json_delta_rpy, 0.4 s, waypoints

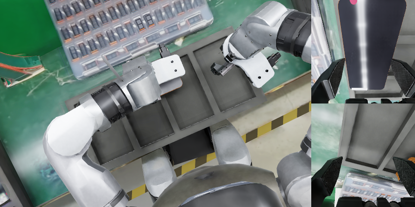R 257 -155 94, 1 0 -100, -40 92 0, 81. L 263 48 83, 1 -1 -100, -100 -6 -1, 74. Camera 174 20 741, 6 4 -100, -32 -95 -6

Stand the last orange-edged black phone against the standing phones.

{"right": {"position": {"x": 0.0, "y": -0.1, "z": 0.0}, "grip": 1.00}, "left": {"position": {"x": 5.6, "y": 1.9, "z": -11.6}, "rotation": {"roll": 0.4, "pitch": -0.4, "yaw": -0.1}, "grip": 0.40}}
